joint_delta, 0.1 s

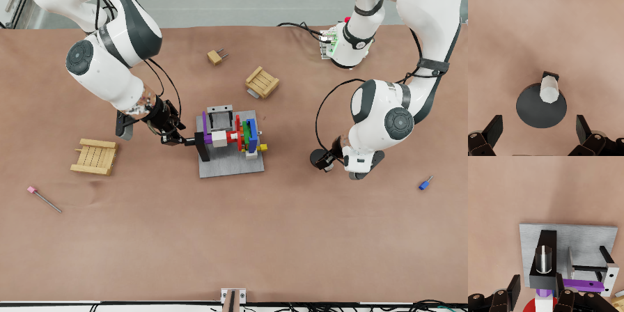R joints 29 9 4 -119 24 138 98, 497 -146 235, 3 34 -94, -99 -13 -7, 46. L joints -20 21 3 -120 -13 134 -48, 522 341 94, -13 -12 -98, 65 -76 0, 89. Camera 827 30 932, -34 -2 -94, 0 100 -2

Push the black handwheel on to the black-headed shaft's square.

R498487502470515524484501 L500500500500500500500499
